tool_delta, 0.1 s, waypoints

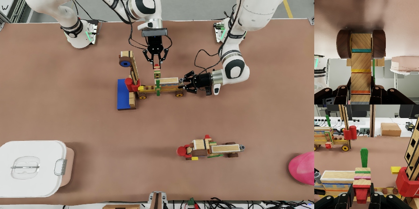R -18 743 493, 6 50 -86, -100 -2 -8, 31. L 113 836 435, -97 25 -5, 5 -1 -100, 32. Camera 933, -2 94 35, 100 2 0

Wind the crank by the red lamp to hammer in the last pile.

R501500499498500501469 L502500499499501500468
